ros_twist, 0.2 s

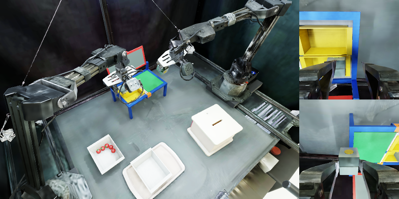R 228 -166 180, 40 3 -92, -9 100 0, 37. L 262 66 142, 11 5 -99, -9 100 4, 45. Camera -246 265 681, 53 -38 -76, -59 -81 0

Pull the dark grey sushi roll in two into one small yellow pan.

right_twist: {linear: {x: 0.047, y: 0.138, z: -0.007}, angular: {x: 0.00, y: 0.00, z: 0.00}}
right_gripper: {position: 0.000}
left_twist: {linear: {x: -0.105, y: 0.082, z: -0.004}, angular: {x: 0.08, y: 0.07, z: -0.02}}
left_gripper: {position: 0.045}
